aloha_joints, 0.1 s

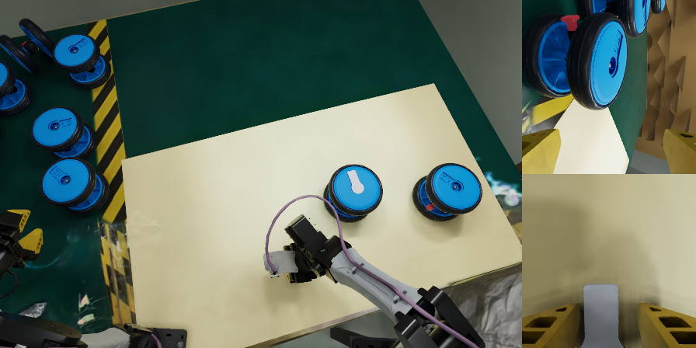R joints 43 101 54 -31 -19 -56, 206 -46 13, -7 37 -93, 98 20 0, 39. L joints 70 95 66 -40 63 -24, 254 574 175, 89 -16 -43, 43 -6 90, 68. Camera 109 26 956, 35 2 -93, 5 -100 0
[1.214, 1.650, 1.143, -0.707, 1.091, -0.421, 0.72, 0.748, 1.766, 0.948, -0.541, -0.324, -0.984, 0.41]

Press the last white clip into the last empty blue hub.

[1.214, 1.650, 1.143, -0.707, 1.091, -0.421, 0.73, 0.753, 1.779, 0.936, -0.549, -0.294, -0.978, 0.32]
